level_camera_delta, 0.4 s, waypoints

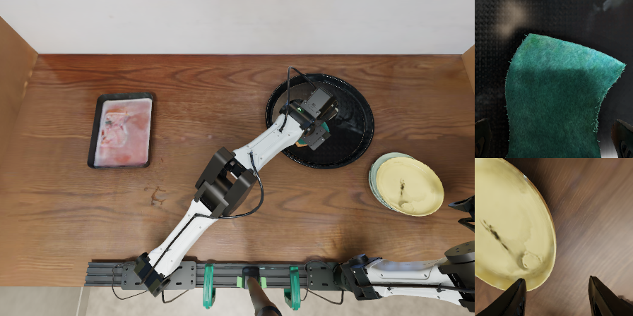R 559 663 92, -12 97 20, 48 23 -85, 43. L 231 756 371, 38 87 31, 63 0 -78, 82. Camera 789, 0 94 34, 100 0 0

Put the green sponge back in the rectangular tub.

R500500500500500500501 L505513502500503500501
